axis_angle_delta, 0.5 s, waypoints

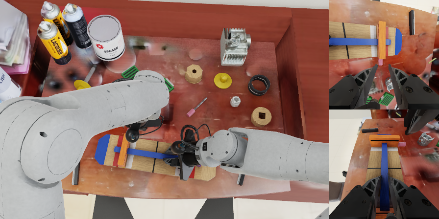R 321 0 44, 7 66 -75, 100 -10 0, 18. L 394 112 92, 1 26 -97, 10 96 26, 33. Camera 103 -12 972, 38 2 -93, 6 -100 0

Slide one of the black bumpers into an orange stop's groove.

right gripper: 0.0
left position: -0.1 7.6 -0.1; rotation: -0.14 -0.59 0.80 4.6; gripper: 3.4
